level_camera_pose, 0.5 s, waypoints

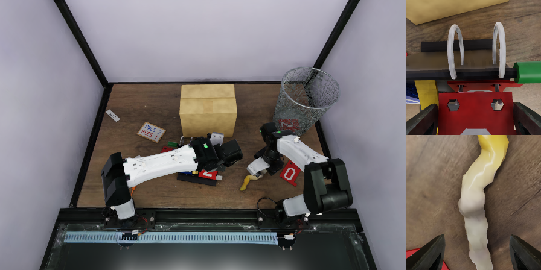R 262 909 383, 0 100 -1, -57 1 82, 58. L 22 778 368, 5 87 49, 98 5 -19, 64. Camera 959, -1 86 52, 100 1 0
R565727346500600499443501582058 L505694342505587549598505481064

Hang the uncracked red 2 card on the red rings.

R565727346500600499443501582056 L506696342508587548598501481023
